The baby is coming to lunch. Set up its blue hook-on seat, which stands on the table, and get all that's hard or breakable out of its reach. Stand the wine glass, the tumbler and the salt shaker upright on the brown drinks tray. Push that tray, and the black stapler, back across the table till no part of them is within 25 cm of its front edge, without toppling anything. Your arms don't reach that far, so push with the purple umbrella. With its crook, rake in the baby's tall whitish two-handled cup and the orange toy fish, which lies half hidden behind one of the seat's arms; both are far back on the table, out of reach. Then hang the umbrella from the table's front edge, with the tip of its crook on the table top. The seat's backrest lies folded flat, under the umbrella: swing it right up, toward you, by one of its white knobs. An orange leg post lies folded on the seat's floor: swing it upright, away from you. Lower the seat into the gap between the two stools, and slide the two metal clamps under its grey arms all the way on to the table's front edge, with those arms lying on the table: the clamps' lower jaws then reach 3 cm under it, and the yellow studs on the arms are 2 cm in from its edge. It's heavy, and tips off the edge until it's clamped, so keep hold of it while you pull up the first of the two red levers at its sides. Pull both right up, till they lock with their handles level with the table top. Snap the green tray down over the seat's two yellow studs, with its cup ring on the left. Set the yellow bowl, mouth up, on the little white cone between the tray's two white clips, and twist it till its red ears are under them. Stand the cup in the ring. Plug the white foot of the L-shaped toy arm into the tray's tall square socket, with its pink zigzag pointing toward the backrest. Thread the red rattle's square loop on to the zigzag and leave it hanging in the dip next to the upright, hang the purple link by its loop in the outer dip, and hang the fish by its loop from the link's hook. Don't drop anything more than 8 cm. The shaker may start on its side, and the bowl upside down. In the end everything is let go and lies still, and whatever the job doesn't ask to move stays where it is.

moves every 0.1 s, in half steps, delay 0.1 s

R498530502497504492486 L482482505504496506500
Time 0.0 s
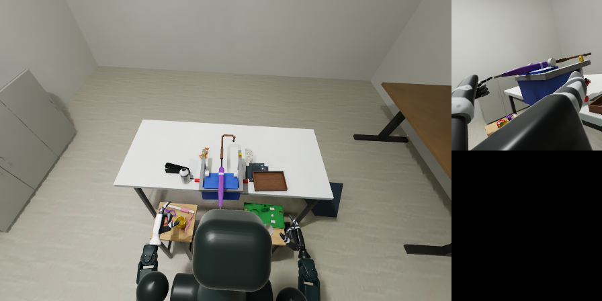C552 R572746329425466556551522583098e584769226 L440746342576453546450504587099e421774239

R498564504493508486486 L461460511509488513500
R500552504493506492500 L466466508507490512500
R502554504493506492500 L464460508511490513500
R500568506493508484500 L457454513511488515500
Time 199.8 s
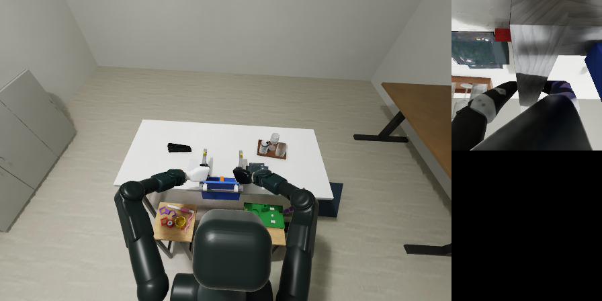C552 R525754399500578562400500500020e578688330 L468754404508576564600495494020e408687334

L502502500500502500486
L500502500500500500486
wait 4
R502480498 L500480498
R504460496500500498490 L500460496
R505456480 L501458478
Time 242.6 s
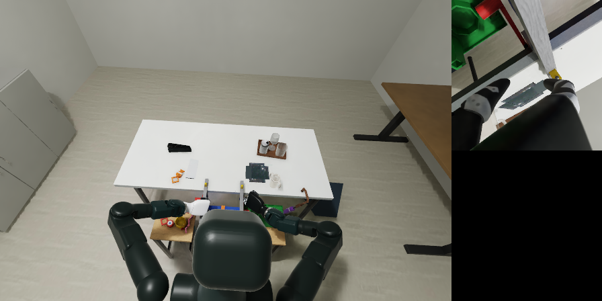C552 R538772372492574566419456539040e608719308 L470786364511591540599492491020e394713324

R516552495490530527500e499596448
R517574481484530525500
R514584475481528523500
R509568483484528525500
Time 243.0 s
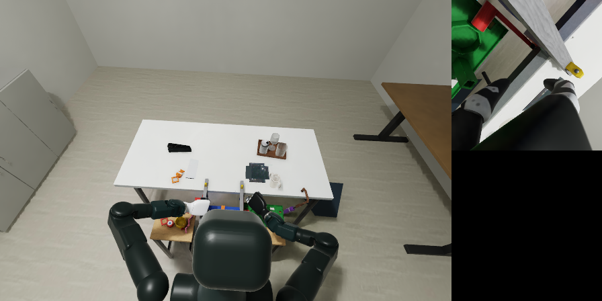C552 R542779373491576564438445556040e608734301 L470786364511591540599492491020e394713324

R507558489486530527500e475586450
R503558488488528527500e468590442
R498580472482528525500
R494588464477526524500
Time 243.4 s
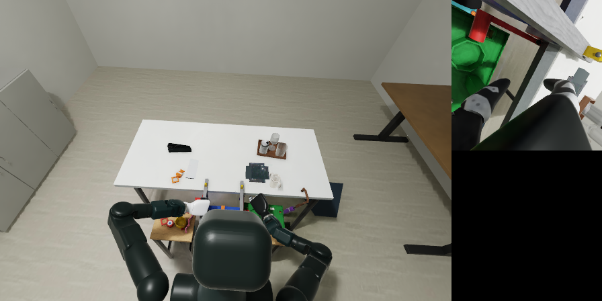C552 R544786374490578562462439570040e603747294 L470786364511591540599492491020e394713324

R490566475482526525500
R493540484489518517500e463556458
R491538479489514515500e465550458
R488542475489512515500
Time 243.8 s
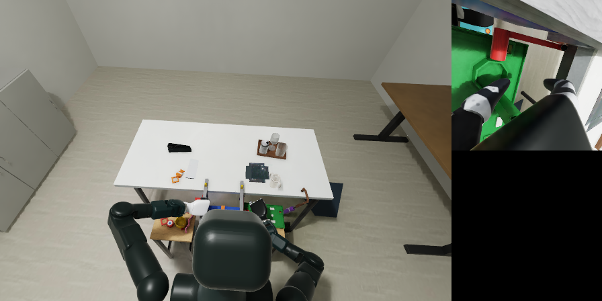C552 R544795372488581557482442579040e597757287 L470786364511591540599492491020e394713324

R488542475489512513500
R491530483491512511500
R495516492495510508500e468532468
R495514492496508506500e464534464
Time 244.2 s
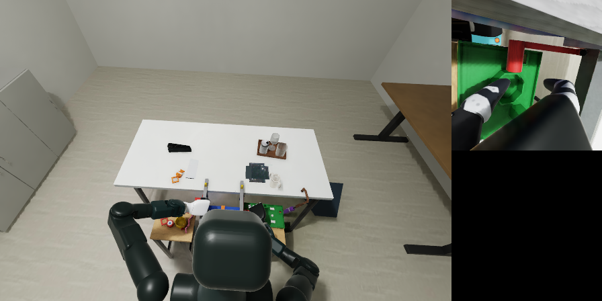C552 R543801369486583554491445583040e593763282 L470786364511591540599492491020e394713324

R487526481493506509500
R482532477491504509500
R491522485492506507500
R495512492496504504500e472520478
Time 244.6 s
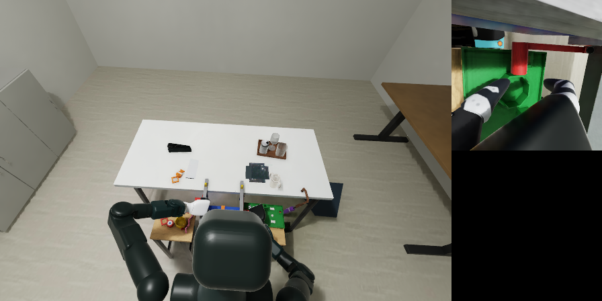C552 R542804367485584552497447585040e588767277 L470786364511591540599492491020e394713324

R500506498e479516481
R491510493
R491510491
R498504496
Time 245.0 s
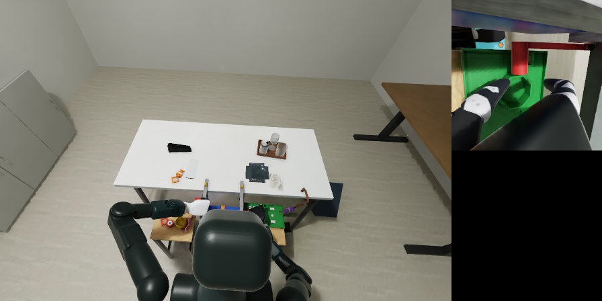C552 R543804368484584552501447585040e585769275 L470786364511591540599492491020e394713324

hold
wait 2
R491510509
R483520517502500502500
R475524520e448520501
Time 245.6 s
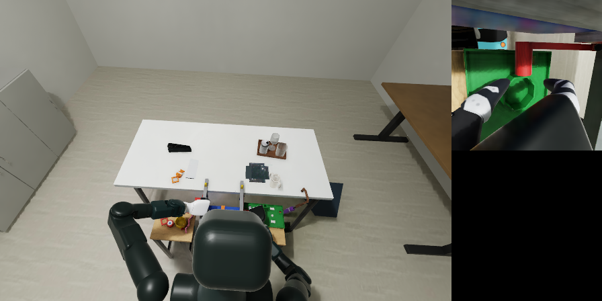C552 R542806368485585551501448586040e584770275 L470786364511591540599492491020e394713324

R471524522e440520500
R467530516
R467530512
R481514509500502504467
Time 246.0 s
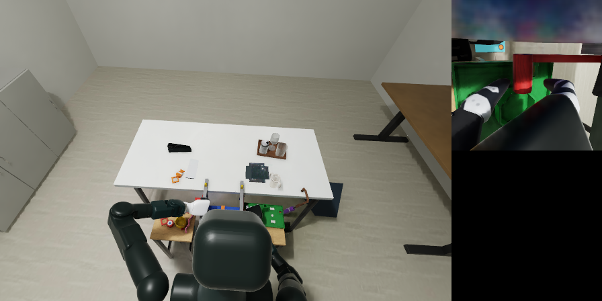C552 R539812371484584551501448585040e576773276 L470786364511591540599492491020e394713324

R489498509502502504467e482504501
R494494506502500502488
R494496502
R496496502
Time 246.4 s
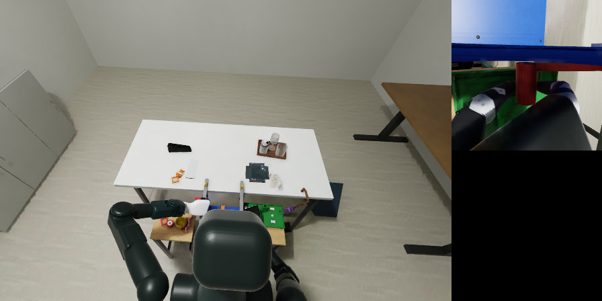C552 R537814371484585551501449586018e573773276 L470786364511591540599492491020e394713324

R496496502
R500476498
R504456494500498502500
R504438500
R503424510506498502500e504500494
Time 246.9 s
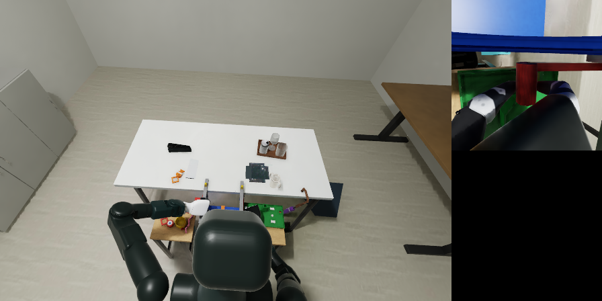C552 R537812370483586548502452588018e574773276 L470786364511591540599492491020e394713324

R501416520510498499500e496500500
R498406528514500501500
R500398538516502503500
R501394546518500501500
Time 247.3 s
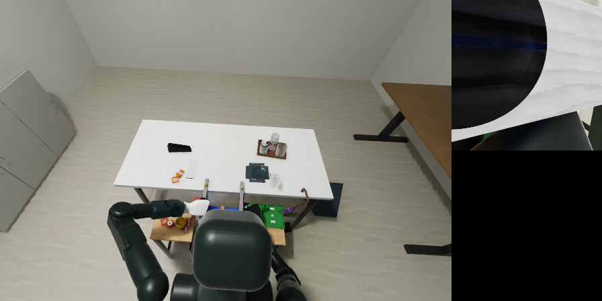C552 R536804369483588544501455589015e574773275 L470786364510591540599492491020e393713323

R503416542512500501500
R506436536508502499500e494492528
R507464522e493496514
R503482510
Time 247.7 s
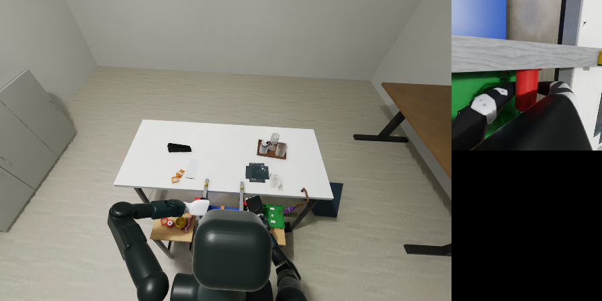C552 R536791375482586549500451587012e575771280 L470786364510591540599492492020e394713324

R505484508
R507484508
R507484508
R505484508
R505486508
R502486506
R502486506
R502488506
R500488506
R500488506
R500490504
R500490504
R500490504
R500492504
R500492504
R500492504
R500492504
R500492504
R500494504
R500494504
R500494502
R500494502
R500494502
R500494502
R500496502
R500496502
R500496502
R500496502
R500496502
hold
R500496502
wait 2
R498498506
R499500512
R497500516500500502500
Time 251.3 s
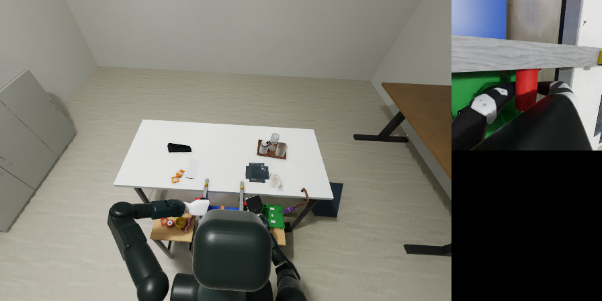C552 R536791375483586548501451587012e574771281 L470786364511591540599492492020e394713323

R497500518
R497500514
R497500510
R497500508
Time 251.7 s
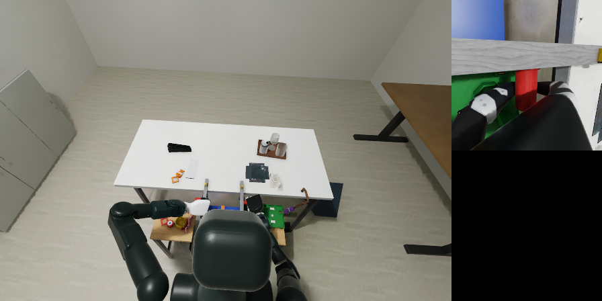C552 R537791377483585549501451587012e574771281 L471786364511591540599491492020e394713324

R497500508
R497500508
R497500508
R497500508
R497500508
R499500508
R499500508
R499500508
R497500508
R497500508
R498500502 L500500500
R500502496 L502500498498502500490
R500502494
R497502490 L504498500498502500532
R495502484 L504498498498502500532
R495502484498500500539 L504498500498502500520
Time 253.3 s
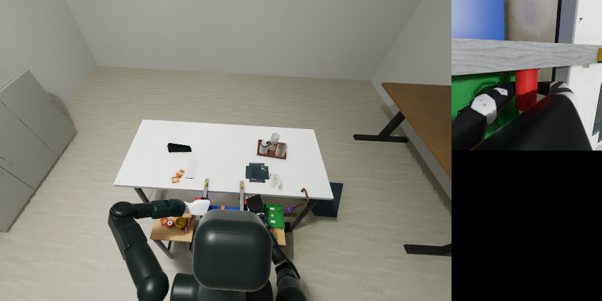C552 R537791376483585549502450587012e574771281 L471785364511591540599492491030e394713324

R495502488498500500539e493506488 L502504496498500500505
R493514488494498500519 L500504498
R491528485490496499505 L500504498
R491530483490496499500
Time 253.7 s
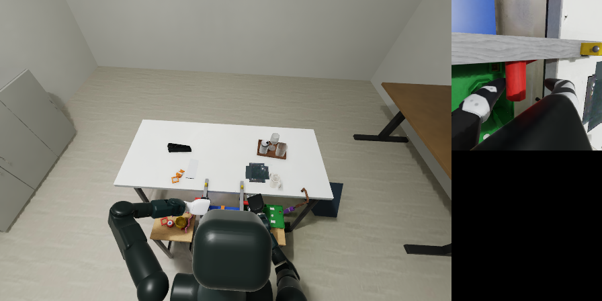C552 R538787377484583553503446584043e574772280 L471785364512591540599492490041e394712324

R491532483490496499500
R493530484490496499500
R493528486490498499500
R495526486490498501500
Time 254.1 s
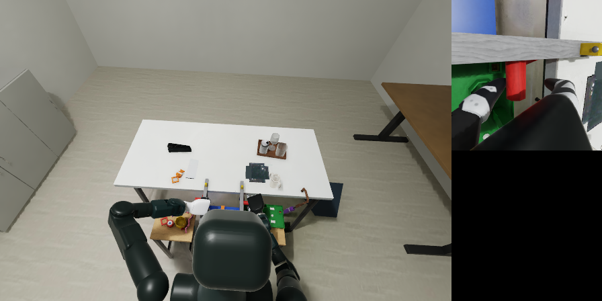C552 R538787377483583553503446584044e574772280 L471785364512591540599491490041e394712324

R495526488492498501500
R497524490492498499500
R497522490492500499500
R501522492494500500500
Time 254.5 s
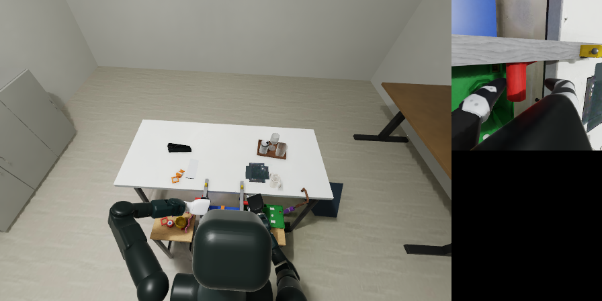C552 R537787377483583553503446584044e574772280 L471785364512591540599492490041e394712324

R504518494
R504514494
R504510496
R502506498
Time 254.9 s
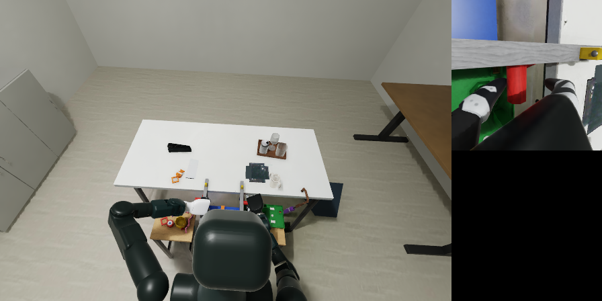C552 R537787377482583553503447585044e573772280 L471785364512591540599492490041e394712324

R502504498
hold
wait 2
R519494489 L498480502
R539488479 L494460504
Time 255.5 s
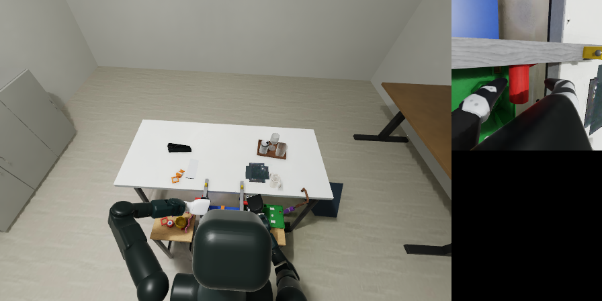C552 R537787376482583552503448585044e574772280 L471785364512591539599492491041e394712324

R544470473 L495442508
R542454471 L497432510
R527444476 L499442508
R521444483 L498452506
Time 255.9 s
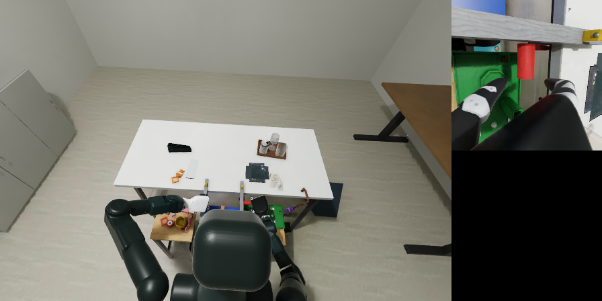C552 R543782371481584551503449586044e579771277 L470776365511592538599491491041e392706324

R512466493 L498474504e500470502
R506484500 L500486502e502478504
R502496502 L500494500
L502498496
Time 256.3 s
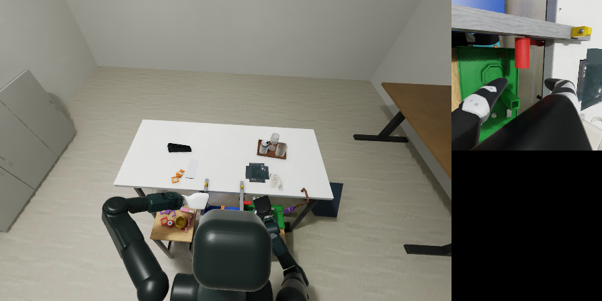C552 R544776369482584552502448585044e582770277 L470771366511591540599492491041e392702324

L502498496
hold
hold
hold
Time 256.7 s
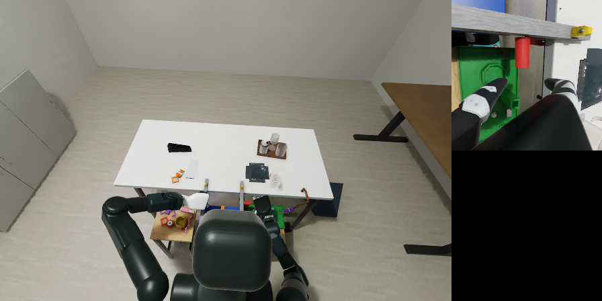C552 R544776369482584552502448585044e583770276 L470771366511591539599492491041e393701325

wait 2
R525488490504504500500 L518502495490498501509
R549476483508506503500 L537504490478496503509
R567470476510510503500 L548506491476496506506
R572478471510510503500 L550506493478496507500
R568478471510510503500 L546510493478496507500e563472542
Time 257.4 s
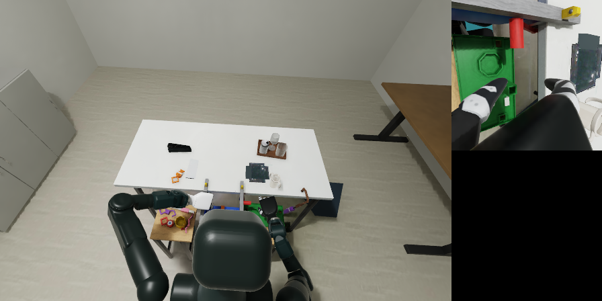C552 R553771367482580557507443582044e587769272 L476772363509596526600492496047e398700329

R572478471508512503500 L546514493479498509500e571468543
R570476469508510503500 L544516495481498515500
R568476471510510503500 L544518495481496513500
R568478471510510501500e523494450 L544526491481494515500
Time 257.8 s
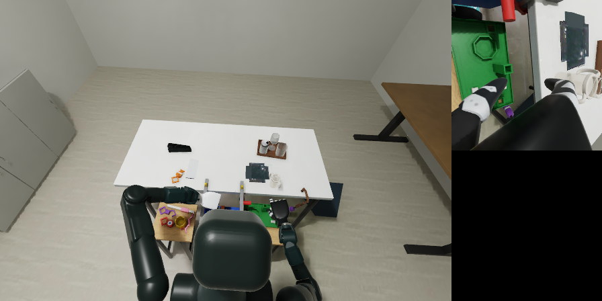C552 R566765362482575564514438577044e594768264 L485775361503600509600497501047e411697336

R568478469508510503500 L542532491481492517500e586488530
R562480470508508503500 L543532489481494515500e590486528
R562480470508508501500 L544534493485496517500
R564480470508510501500 L544538495485492517500
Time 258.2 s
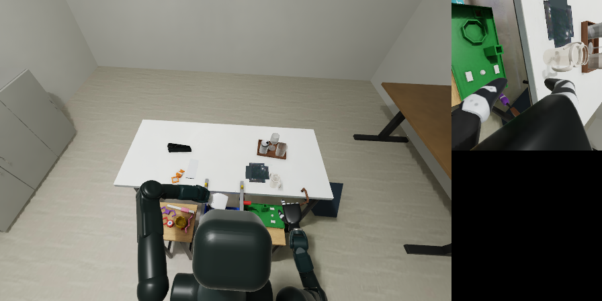C552 R579759358484569570522433571044e598766256 L492781358493600494599508507047e425697341

R564478472508508501500 L541544489483492517500
R564480472508508503500 L535540488487492515500e577512509
R568480471508510501500 L527536490491494513500e567508506
R566482472506510502500 L519536491493496511500
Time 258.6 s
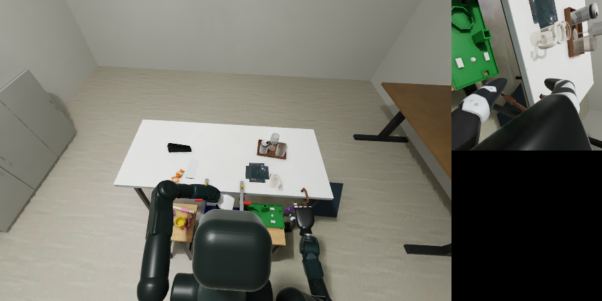C552 R591752353486563576528428564044e602763248 L499788355483597482598519511047e439699343

R560484474506508504500 L514518499496496506500
R553486477506508502500 L504510498
R545490479504508502500 L498504498
R533490484504504502500 Le516484501
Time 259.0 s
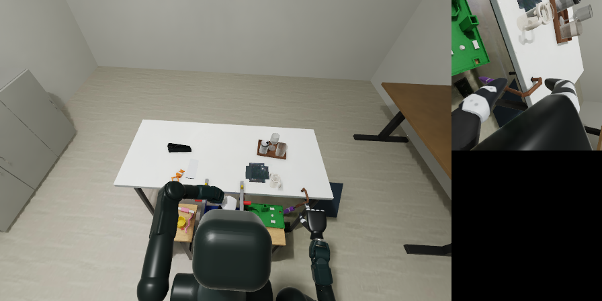C552 R602748349489558581533426558044e605761242 L502790356481596481597522513047e445700344

R527492488504504500500 Le520482501
R521496491
R517496491502502502500 L504498504
R516494493
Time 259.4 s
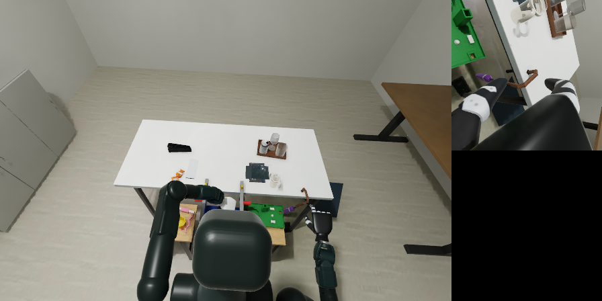C552 R607746347490556582535425555044e606759240 L501791355479596479596524512047e446699344

R516496493502502500500
R514496493 Le516482499
R514496493502504500500 Le516482499
R512496495 L496500502
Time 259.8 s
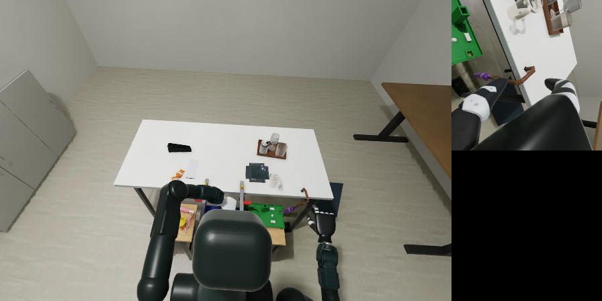C552 R610745346491555583536424554044e606759238 L502791355480596479597523513047e447698344

R508498497
R504500498
R504500498
hold
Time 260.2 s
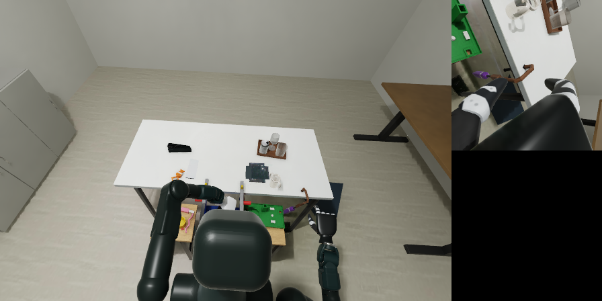C552 R610744345491555583537424554044e607758238 L501791355480596480596523513047e448697344

hold
hold
hold
L498516498
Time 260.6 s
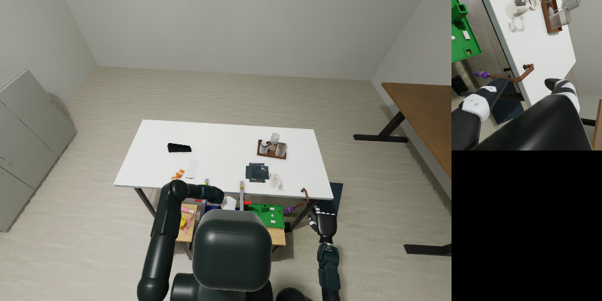C552 R611744345492554583537424553044e607758238 L501791355480596480596523513047e449697344

L496534496502500498500
L493544492
L487554485
L487554485
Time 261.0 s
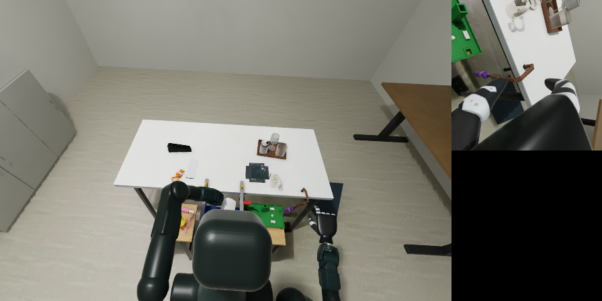C552 R611744345492554583537424553044e607758238 L501796355481596481597522513047e449701344

L489552485
L491534489e510518497
L491530491e512514497
L492528495
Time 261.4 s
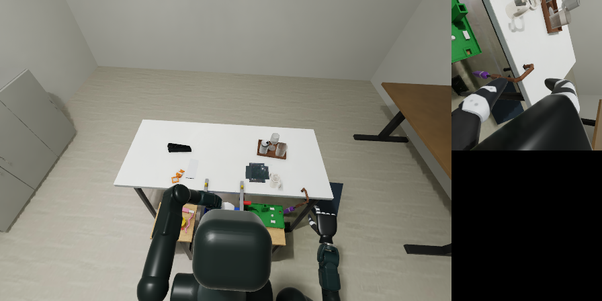C552 R611744345492554584537424553044e607758238 L500804352481596480597522513047e449706343

L494528496
L494522494
L493520492
L496518496
